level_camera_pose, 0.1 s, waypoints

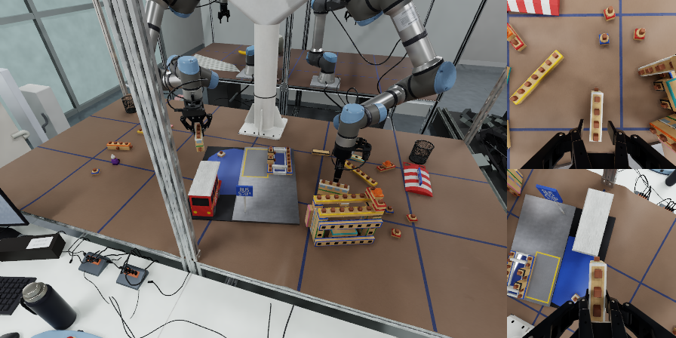R -244 605 1007, 1 100 0, -99 1 -16, 32. L 361 732 864, 1 100 0, -34 0 -94, 54. Camera 842, 0 62 78, 100 0 0
R439651502501600500401501484032 L590683466501600500466500406054

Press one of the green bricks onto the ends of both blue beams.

R465658502501600500414501449000
